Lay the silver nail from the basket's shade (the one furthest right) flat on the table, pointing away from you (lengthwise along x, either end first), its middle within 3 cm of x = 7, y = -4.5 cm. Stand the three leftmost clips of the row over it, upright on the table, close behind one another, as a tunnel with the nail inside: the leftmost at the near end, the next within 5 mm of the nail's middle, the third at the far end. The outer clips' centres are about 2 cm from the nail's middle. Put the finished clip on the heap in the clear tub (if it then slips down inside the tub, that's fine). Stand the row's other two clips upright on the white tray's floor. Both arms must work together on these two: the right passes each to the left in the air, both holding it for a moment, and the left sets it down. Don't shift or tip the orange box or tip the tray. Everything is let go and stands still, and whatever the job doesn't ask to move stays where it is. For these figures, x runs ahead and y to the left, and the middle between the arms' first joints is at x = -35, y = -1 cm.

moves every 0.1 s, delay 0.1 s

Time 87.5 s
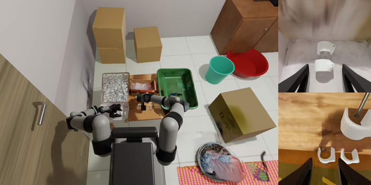C560 R507819424496586550400499492040e557717352 L463821384575567502502500400051e407721329

R498507501 L496485499
R499505501 L496477499
R500504502 L492472504
R500502501 L495462505
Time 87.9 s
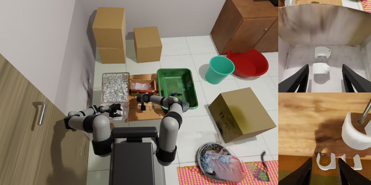C560 R507822424495587550400499492040e555719352 L463814384575566501501500400051e405716328

L498456504
L498455505
L496458506
L496468502
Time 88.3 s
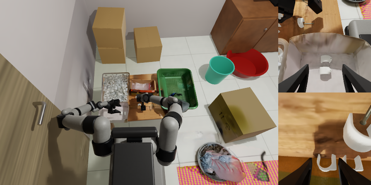C560 R507822424495587550400499492040e555719353 L463799385575566501501500400051e402706326

L498474502
L499485500
L499491499
L499497498
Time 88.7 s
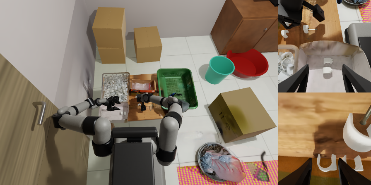C560 R507822424495587550400499492040e555719353 L463790386575566502501501400051e400699324

L499499498
L500499498
L500499498
L500499498
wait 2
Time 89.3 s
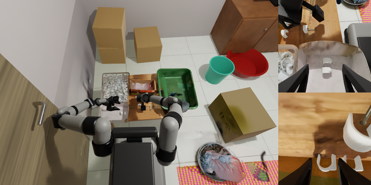C560 R507822424495587550400499492040e555719353 L463790386575566501502500400051e400699324

hold
hold
hold
R500500500500500500483
R500500500500500500483
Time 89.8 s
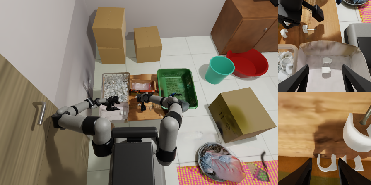C560 R507822424495587550400499492036e555719353 L463790386575566501502500400051e400698324

R500500500500500500492
hold
R504493496
R508486492
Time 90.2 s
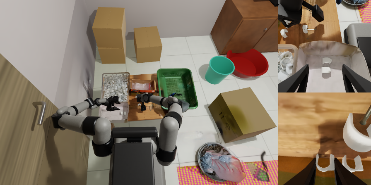C560 R506821424495587550400499492027e556718352 L463790386575566501502500400051e400698324

R507478485
R507474482501501499507
R497480466501503500500
R490486454501506500500
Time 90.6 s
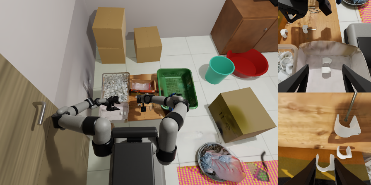C560 R506811416494586551400498492027e564712350 L463790386575566501502500400051e400698324

R487496446499507499500
R488500449499506499500
R493508473500505500500e505514493
R498518490e500519496
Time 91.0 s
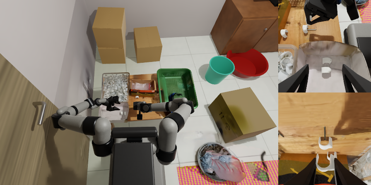C560 R501810398498586550400498499027e568711348 L463790386575566501502500400051e400698324

R503519502
R501513505
R496506506
R496504505
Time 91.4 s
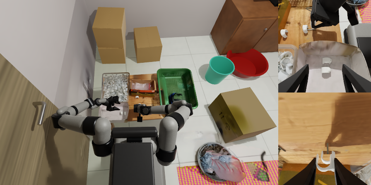C560 R502817397500587550400499502027e568716347 L463790386575566501502500400051e400698324

R499504502
R500502501
R498500501
R498500501
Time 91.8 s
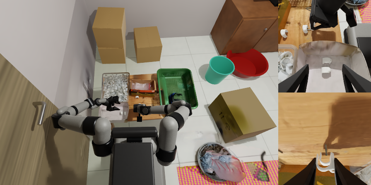C560 R502818398500587550400499501027e567717347 L463790386575566501502500400051e400698324

R498500501
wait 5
R501503502499498500500
R500507503498497499500
R501508503
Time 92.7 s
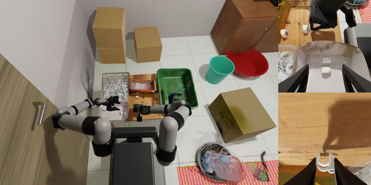C560 R502819398499587550400499499027e567718347 L463790386575566501502500400051e400698324

R499507502
R498505501
R500504501
R499502501
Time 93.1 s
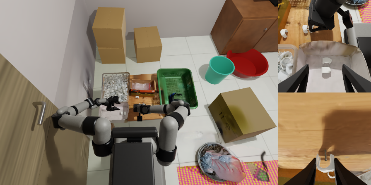C560 R502821400499587549400500499027e565719347 L463790386575566501502500400051e400698324

hold
hold
hold
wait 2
R500500499500499500526
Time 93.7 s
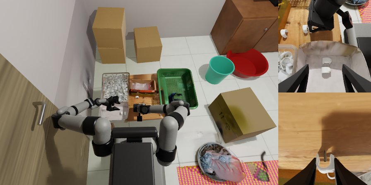C560 R502822400499587549400500499027e565719347 L463790386575566501502500400051e400698324

R500500499500499500526
R501492496500500500516
R501484492
R499478502
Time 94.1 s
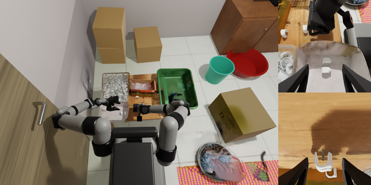C560 R500820399498587549400499497052e565719348 L463790386575566501502500400051e400698324

R500479513
R495480531501499499500
R491480545
R489485546502499501500
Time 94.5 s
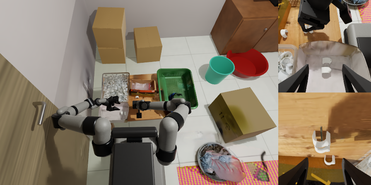C560 R499812409499587549400500497052e564714350 L463790386575566501502500400051e400698324

R487491538
R492506522
R496515512
R497518503
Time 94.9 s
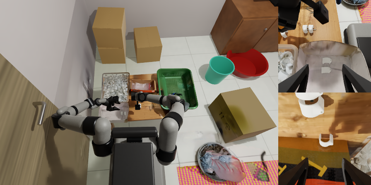C560 R496810421498586551400499496052e557715353 L463790386575566501502500400051e400698324

R498515502e494514499
R497508503e496510499
R498506502
R499505499
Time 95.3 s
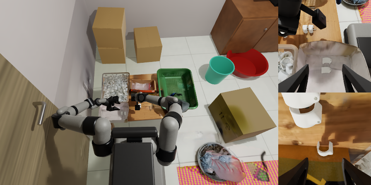C560 R496816422497586550400499496052e555719353 L463790386575566501502500400051e400698324

hold
hold
hold
hold
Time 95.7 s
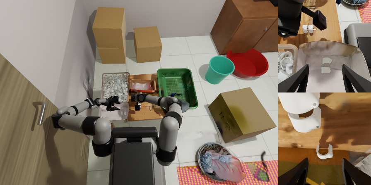C560 R496816422497587550400499496052e554720353 L463790386575566501502500400051e400698324

hold
R501504502500500500490
R501507503500500500490
R501509503500500500495
R499510503
R498508503
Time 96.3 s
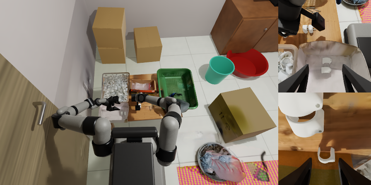C560 R496819423497586550400499496041e552721353 L463790386575566501502500400051e400698324

R498507502
R498505501
R499504502
R500503501
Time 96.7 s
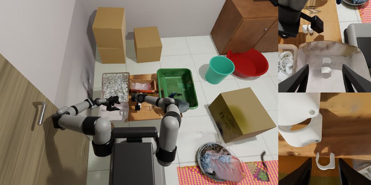C560 R496821424497586550400499496041e550723353 L463790386575566501502500400051e400698324

hold
hold
hold
hold
R500499500500500500482
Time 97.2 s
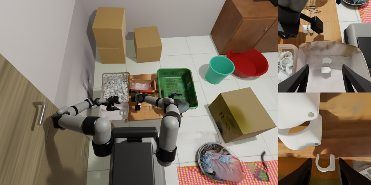C560 R496822424497586550400499496041e550723353 L463790386575566501502500400051e400698324

R500499500500500500482
R500499500500500500491
hold
R500493496
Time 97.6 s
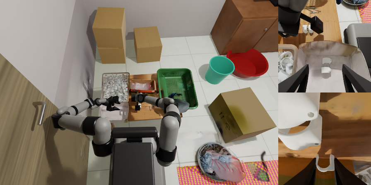C560 R496822424497586550400499496027e550723353 L463790386575566501502500400051e400698324

R500487492
R501479487501500500507
R506477484
R510482472
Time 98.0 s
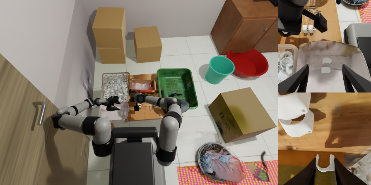C560 R494815419495586550400498495027e556719352 L463790386575566501502500400051e400698324

R513488462
R515495451
R517498447
R515499453
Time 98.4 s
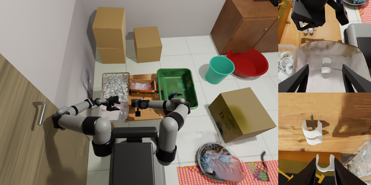C560 R497811403495586550400498495027e566715349 L463790386575566501502500400051e400698324

R513499461
R509507482e510507490
R505515497e502514495
R504517505
